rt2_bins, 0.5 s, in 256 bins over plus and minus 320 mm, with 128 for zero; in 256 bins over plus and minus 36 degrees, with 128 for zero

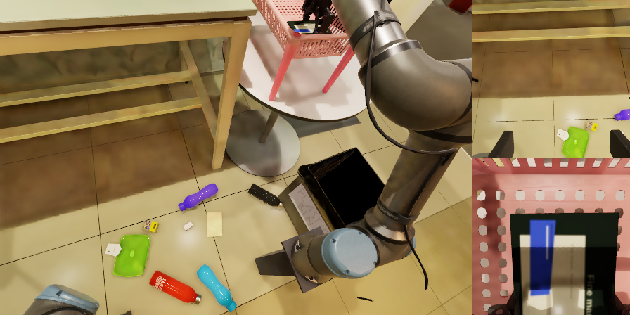R 687 -584 967, 0 -1 -100, 100 -3 0, 72. L 371 439 1053, 48 0 -88, -2 -100 -1, 88. Camera 86 -14 1394, 40 -29 -87, -34 -93 15

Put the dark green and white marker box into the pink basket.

0 128 128 129 128 128 128 0 128 128 128 128 128 128 0
